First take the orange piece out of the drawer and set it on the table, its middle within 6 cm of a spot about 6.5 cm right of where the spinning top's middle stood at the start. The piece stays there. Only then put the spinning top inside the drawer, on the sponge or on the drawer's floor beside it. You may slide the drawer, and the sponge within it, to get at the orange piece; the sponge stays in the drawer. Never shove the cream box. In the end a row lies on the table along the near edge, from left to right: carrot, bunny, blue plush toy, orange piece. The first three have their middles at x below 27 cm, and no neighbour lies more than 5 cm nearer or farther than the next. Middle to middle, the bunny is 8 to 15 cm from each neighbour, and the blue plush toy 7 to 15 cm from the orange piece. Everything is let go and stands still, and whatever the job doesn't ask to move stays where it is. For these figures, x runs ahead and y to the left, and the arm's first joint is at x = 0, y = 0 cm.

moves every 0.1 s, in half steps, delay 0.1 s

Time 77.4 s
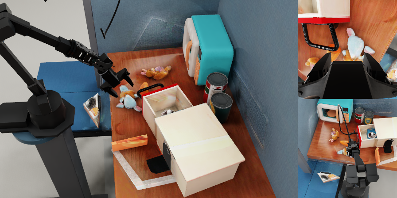C548 R480683426545588515580453536053

R496528504508514503500
R494530504506512504500
R494522502504508504500
R490520503
R490518503502502504500
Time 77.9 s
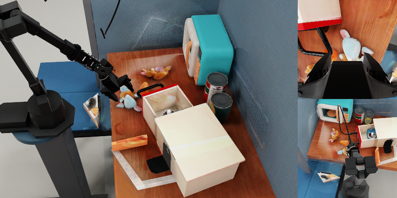C548 R481688426546588515584452524053

R490520503502504506500
R494510504500502502500
R500502504
R500498506
R498500504
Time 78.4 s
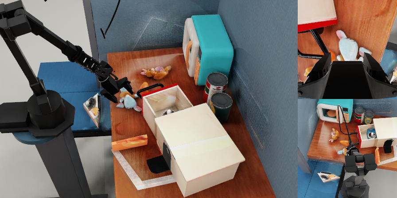C548 R480690426545588514585453521053

R498500504
R498500504
R498502504
R498500504
R498500504
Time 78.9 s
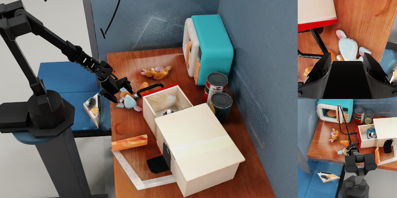C548 R480690426545588514585453521053

R498502504
R498500504
R498500504
R498500504
R498500504
R498502504
R498500504
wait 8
R506516504
R512530505
R512540503
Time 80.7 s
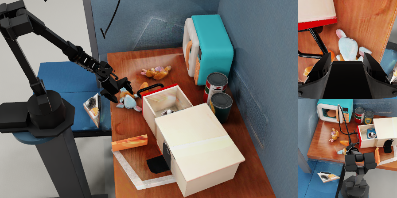C548 R480692426545588515586453521053

R514534503500498506500
R510520501
R506508498
R506500498
R504500498
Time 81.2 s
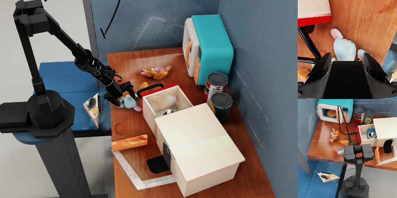C548 R482697428541590516586456524053

R504502496
R504502496
R504500498
hold
R504502498
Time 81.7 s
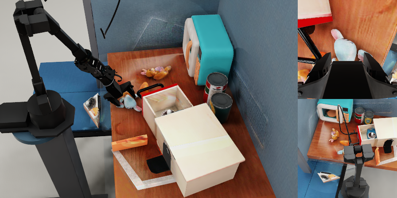C548 R482697428542590516586456524053

R504500498
hold
R504500498
R504500498
R502502498
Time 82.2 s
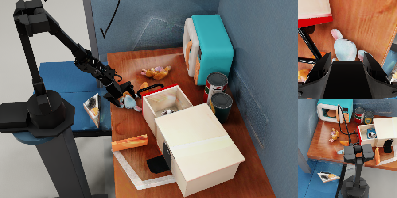C548 R482697428542589516586456524053

hold
R504500498
R504500498
R504502498
R504502498
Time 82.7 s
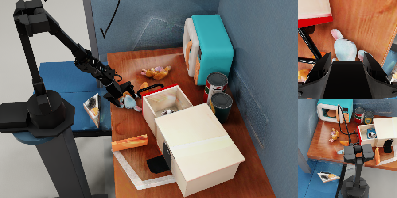C548 R482697428542589516586455524053

hold
hold
R502502498
R502500498
hold
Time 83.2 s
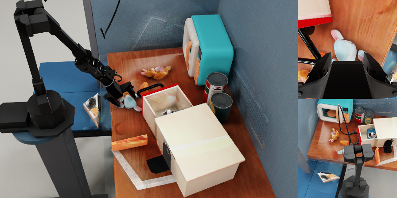C548 R482697428542590516586456524053

hold
hold
R506508500496500504500
R508514499495500508500
R506516500495500508500
R506514502497500508500
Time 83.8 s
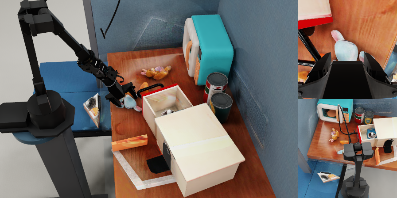C548 R483698428540590515587457524053

R508514501495500508500
R510514501495500508500
R510508501496500506500
R508504501
R506502502500498500500
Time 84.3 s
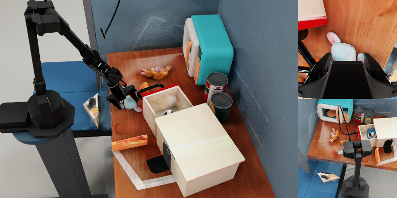C548 R483701427534593511590464524052

R504504502500498500495
R506504502500498500495
R506502502500498500490
R502502502500500500490
R502502502500500500490
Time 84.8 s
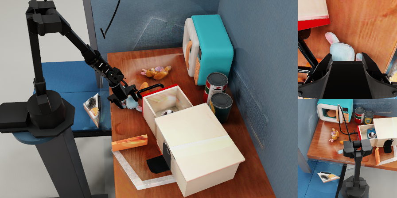C548 R484701428534593511590464526042

R500502500500500500490
R498504498500500502490
R496504498500500502490
R496504498498500502490
R496504498498500502490
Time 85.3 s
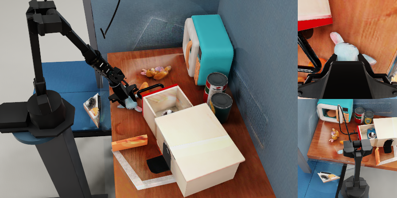C548 R485701428535593512589463525027

R496504498498500502495
R496504498500500502495
R496504498500500502495
R496504498500500502505
R496504500
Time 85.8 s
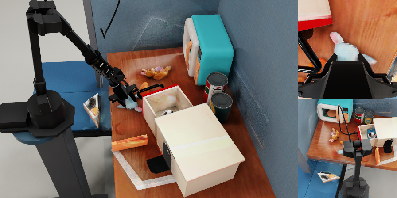C548 R485701428535593512589463525027

hold
R498502498
R496504498
R496504500
R496504498
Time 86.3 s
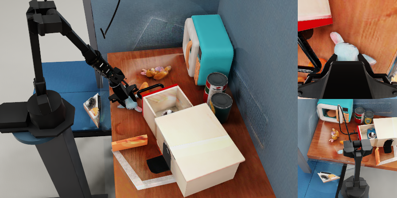C548 R485701428535593512589463525027

R496504498
R498502498
R498502500
R496504498
R496504498
R496504498
R496504498
R496504498
R498502500
R498502500
R496504498
R496504498
R498502498
R498502498
hold
R496504498
R496504498
R493486492498498500500
R489472483498496500500
R481476459500490500500
R479484441502486498500
R484492451502494498505
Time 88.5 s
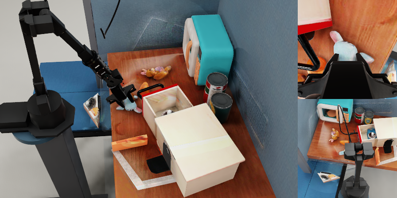C548 R482699424534593514587464533023

R484494445502496498500
R500494446502492498505
R516494449502496500505
R523494458502498500500
R522496468502498500505
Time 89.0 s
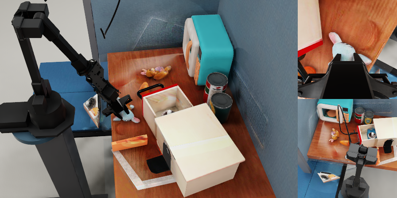C548 R481698412532593516584464542015

R514500479
R509506487500500500505
R507510491
R507514491500500500505
R507514491
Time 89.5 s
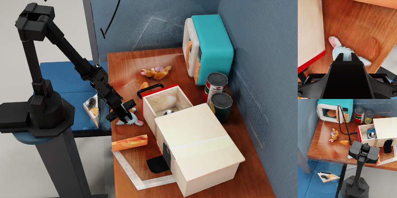C548 R484699408532593517583464543008

R504512494500502500505
R498508498
R492506503500500504505
R492506503500498504531
R496506502500496502531
